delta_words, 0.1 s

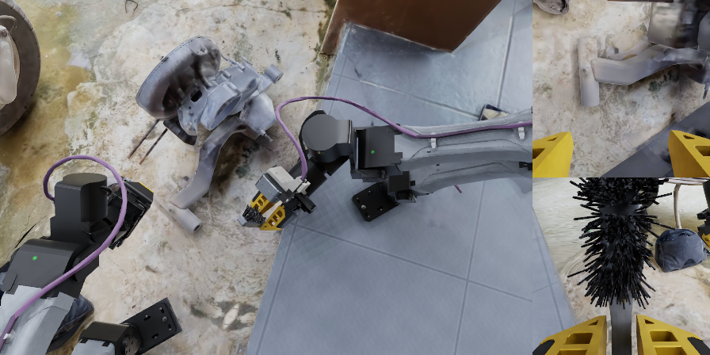R -10 591 69, -72 21 -67, -66 10 74, 15. L -263 668 106, 5 89 46, 61 -39 69, 58. Camera 976, 0 97 24, 100 0 0

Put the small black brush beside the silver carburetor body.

R left 13 up 55 away 14 tipnear 6 ccw 1 tipleft 13 close 15 L right 19 up 27 away 10 tipaway 13 cw 8 tipleft 2 close 1
